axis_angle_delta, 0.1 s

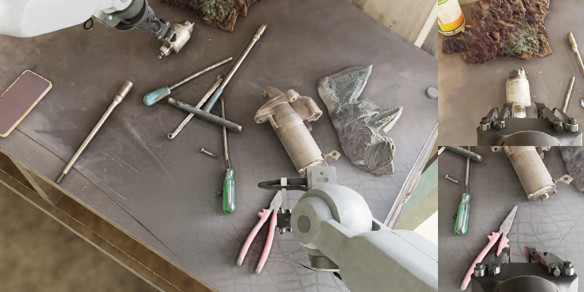R 492 -121 56, 29 19 -94, 51 -86 -2, 26. L 748 302 74, 48 -7 -88, -14 -99 0, 35. Camera 143 -148 956, 41 22 -88, 47 -88 0

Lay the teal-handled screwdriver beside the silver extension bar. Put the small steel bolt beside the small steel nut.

right position: 1.5 2.9 0.4; rotation: 0.01 -0.12 0.99 8.6; gripper: 2.6
left position: -2.0 -0.6 0.4; rotation: -0.03 0.23 -0.97 2.0; gripper: 3.5
